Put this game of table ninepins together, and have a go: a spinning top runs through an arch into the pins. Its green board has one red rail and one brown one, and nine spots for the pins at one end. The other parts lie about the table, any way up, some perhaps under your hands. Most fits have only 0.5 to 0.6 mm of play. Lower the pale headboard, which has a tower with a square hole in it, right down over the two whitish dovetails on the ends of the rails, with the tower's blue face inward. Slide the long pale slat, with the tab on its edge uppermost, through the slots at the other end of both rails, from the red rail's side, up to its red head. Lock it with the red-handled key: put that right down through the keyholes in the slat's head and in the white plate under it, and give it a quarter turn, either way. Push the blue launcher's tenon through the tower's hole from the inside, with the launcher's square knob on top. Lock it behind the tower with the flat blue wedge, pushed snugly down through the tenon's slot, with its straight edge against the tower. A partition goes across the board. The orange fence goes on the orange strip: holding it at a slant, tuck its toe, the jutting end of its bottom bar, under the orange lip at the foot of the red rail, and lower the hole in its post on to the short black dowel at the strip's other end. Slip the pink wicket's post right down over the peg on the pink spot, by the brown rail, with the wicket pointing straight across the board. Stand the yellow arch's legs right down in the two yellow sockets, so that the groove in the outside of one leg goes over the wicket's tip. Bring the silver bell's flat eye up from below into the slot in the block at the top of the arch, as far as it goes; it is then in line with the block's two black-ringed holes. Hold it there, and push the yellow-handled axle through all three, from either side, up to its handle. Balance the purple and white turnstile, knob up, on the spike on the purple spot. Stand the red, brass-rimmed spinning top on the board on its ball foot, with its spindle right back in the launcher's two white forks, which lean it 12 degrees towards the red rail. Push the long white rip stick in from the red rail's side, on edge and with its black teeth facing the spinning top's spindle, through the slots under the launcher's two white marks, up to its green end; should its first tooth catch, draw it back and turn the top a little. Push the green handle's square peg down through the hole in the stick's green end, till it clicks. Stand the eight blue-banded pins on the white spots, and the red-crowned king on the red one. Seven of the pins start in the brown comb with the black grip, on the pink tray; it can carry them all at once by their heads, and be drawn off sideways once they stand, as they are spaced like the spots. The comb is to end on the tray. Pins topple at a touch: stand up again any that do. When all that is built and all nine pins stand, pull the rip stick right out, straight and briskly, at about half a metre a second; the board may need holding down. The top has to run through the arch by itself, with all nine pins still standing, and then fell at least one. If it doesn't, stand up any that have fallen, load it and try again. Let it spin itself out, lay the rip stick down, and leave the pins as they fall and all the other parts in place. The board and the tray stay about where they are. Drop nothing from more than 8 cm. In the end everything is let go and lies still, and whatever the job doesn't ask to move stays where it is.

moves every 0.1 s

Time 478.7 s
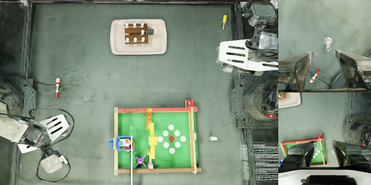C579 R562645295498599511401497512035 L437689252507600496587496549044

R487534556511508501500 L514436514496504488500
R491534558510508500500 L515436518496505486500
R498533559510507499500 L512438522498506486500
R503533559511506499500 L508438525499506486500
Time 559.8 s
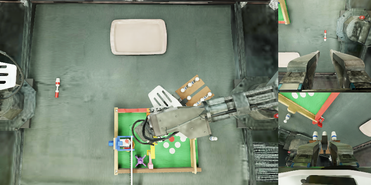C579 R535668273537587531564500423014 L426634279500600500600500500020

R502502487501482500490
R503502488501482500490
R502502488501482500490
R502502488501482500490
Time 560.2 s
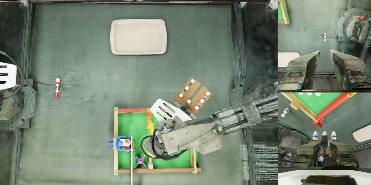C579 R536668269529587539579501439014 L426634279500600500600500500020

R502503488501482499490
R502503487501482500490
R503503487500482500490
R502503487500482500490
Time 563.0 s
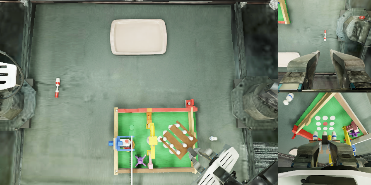C579 R543680236464587534569500572014 L426634279500600500600500500020

R501529497502498498490
R501525499
R501524499
R501522500
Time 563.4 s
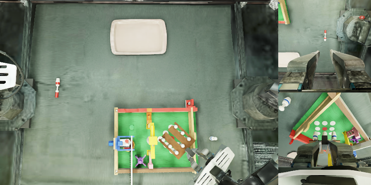C579 R543687236465587534568499573014 L426634279500600500600500500020

R501520500
R501518500
R501517500
R501515501
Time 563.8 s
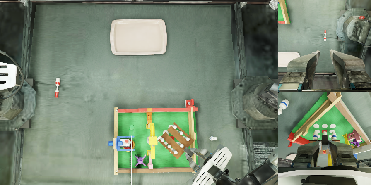C579 R543690236465587534568499573014 L426634279500600500600500500020

R501514500
R501514500501500500490
R501513500
R501512500500500500490
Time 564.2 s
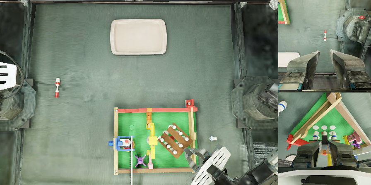C579 R543692236464587533569501573014 L426634279500600500600500500020

R502510500
R502508500
R502507501
R501506500
R501506500
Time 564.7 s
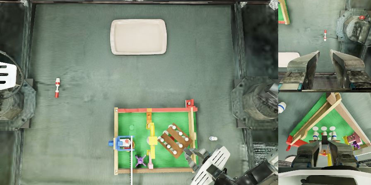C579 R543693236464587533569501573014 L426634279500600500600500500020

R501506500
R501504500
R501502500
hold
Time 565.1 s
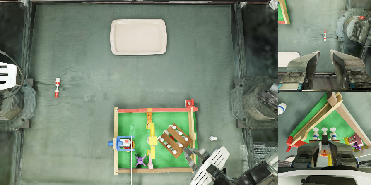C579 R543694236464587534569500573014 L426634279500600500600500500020

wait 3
R500501500
R500503500
R500503499
R500503499501500501490
R500503500
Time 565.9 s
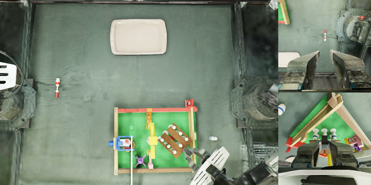C579 R544696236464587534569500573014 L426634279500600500600500500020

R500503500
R500503500
R499503500
R499502500
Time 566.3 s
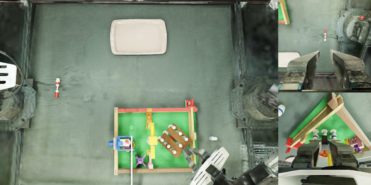C579 R544697236463586535569500573014 L426634279500600500600500500020

hold
hold
R500501501
hold
hold
R499501501
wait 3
R499501500
hold
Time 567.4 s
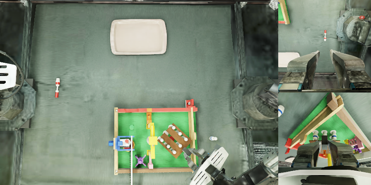C579 R543697236463586535568500573014 L426634279500600500600500500020

hold
hold
R500501500
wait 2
R500501500
hold
R500501500
R500502500
R501503500
R501504501
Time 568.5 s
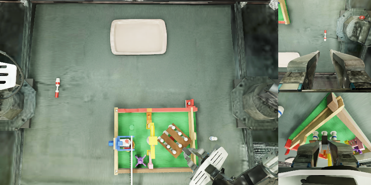C579 R543698236463586535568500573014 L426634279500600500600500500020

R500503500
R500502499
R500502499
hold
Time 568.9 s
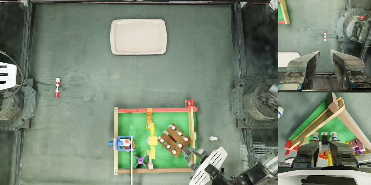C579 R544699236463586535568500573014 L426634279500600500600500500020

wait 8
R500499499
R500499499
hold
R500500499
R501500498
R501500498
R501500498
R501500498
R501500497
R501500497
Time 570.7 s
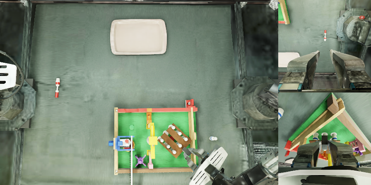C579 R544700236463586535569500573014 L426634279500600500600500500020

R501499498
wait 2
R500499498
R500499498
R500499498
R500499498
R499499498
R500500499
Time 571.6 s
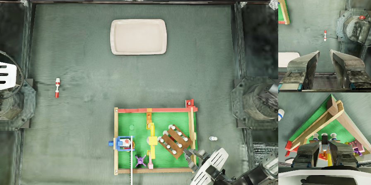C579 R544699235463586535568500573014 L426634279500600500600500500020

R501500499
hold
hold
R500500499
R501501499
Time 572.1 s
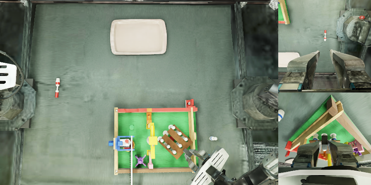C579 R545699234463586535569500573014 L426634279500600500600500500020

hold
R501500499
R501500499
R501500499
hold
R501500499
hold
R501500499
R501500499
hold
R502501499
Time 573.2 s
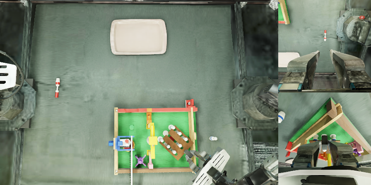C579 R545699234463586535568500573014 L426634279500600500600500500020

hold
R501500498
R502500498
R503500497
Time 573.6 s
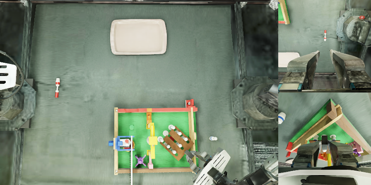C579 R546699233463586535569500573014 L426634279500600500600500500020

R503500496
R504500496
R503500496
R503500496
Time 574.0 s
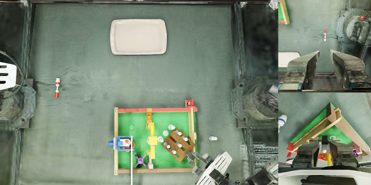C579 R547699232463586535568500573014 L426634279500600500600500500020

R503500497
R504500497
R504500496
R503500496
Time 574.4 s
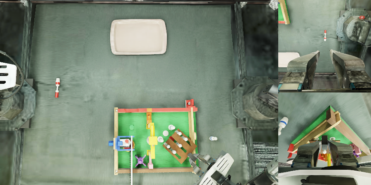C579 R548699231463586535568500573014 L426634279500600500600500500020

R503500497
R503500496
R504500497
R504500497
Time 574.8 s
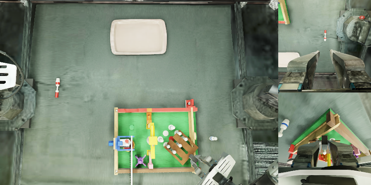C579 R550700230463586535568500573014 L426634279500600500600500500020

R504500496
R503500496
R503500497
R503500497
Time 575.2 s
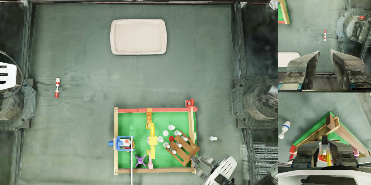C579 R551700229463586535568500573014 L426634279500600500600500500020

R503500496
R503500496
R503500497
R503500497
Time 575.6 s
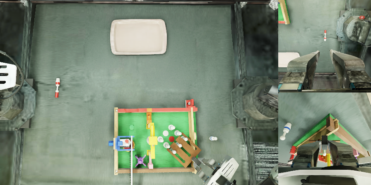C579 R552700227463586535568500573014 L426634279500600500600500500020

R504500496
R504500496
R503500496
R503500497
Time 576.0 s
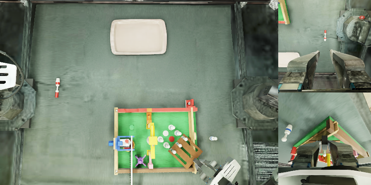C579 R553700226463586535568500573014 L426634279500600500600500500020

R503500497
R504500496
R504500496
R504500496
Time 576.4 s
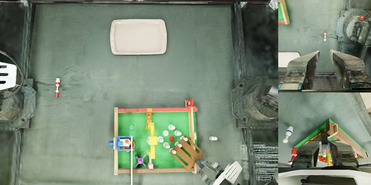C579 R554700225463586535568500573014 L426634279500600500600500500020

R504500497
R503500497
R503500497
R503500496
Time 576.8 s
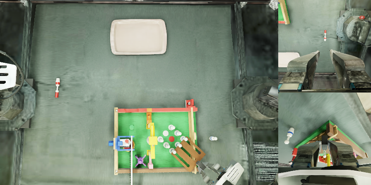C579 R556700224463586535568500573014 L426634279500600500600500500020

R504500496
R503500496
R503500496
R503500497
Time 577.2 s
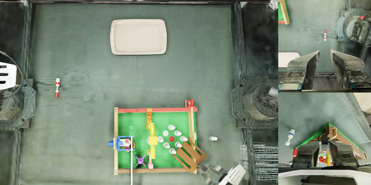C579 R557700223463586535568500573014 L426634279500600500600500500020

R503499497
R503499497
R502500498
hold
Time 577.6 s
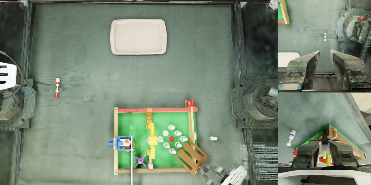C579 R558700222463586535568500573014 L426634279500600500600500500020

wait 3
R502499498
R503500497
R502499498
hold
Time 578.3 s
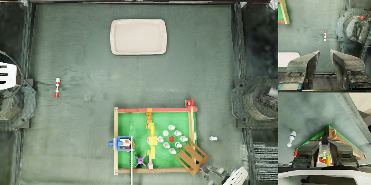C579 R558700221463586535568500573014 L426634279500600500600500500020

hold
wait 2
R503485496499500501490
R507470492498500501490
R501455496496506502490
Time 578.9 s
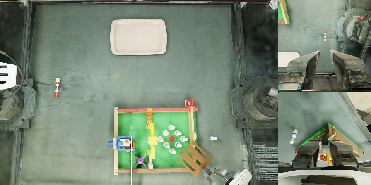C579 R560694220463586535570501572014 L426634279500600500600500500020

R495448503494511503490
R489455510493517504490
R486463513492520504490
R486472513491521505490
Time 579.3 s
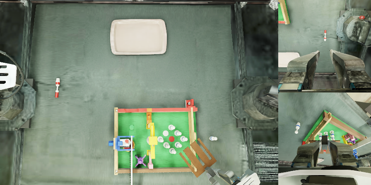C579 R557680222466587535582509557014 L426634279500600500600500500020

R487477513491521505490
R487480513491521505490
R487482513491521505490
R488483513491521505490
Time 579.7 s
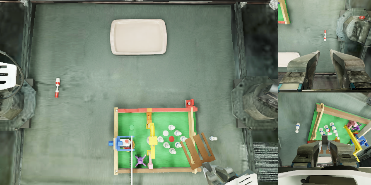C579 R553674226470589534593518533014 L426634279500600500600500500020

R488484514491521505490
R488485514491521505490
R487486514491521505490
R487487514491521506490
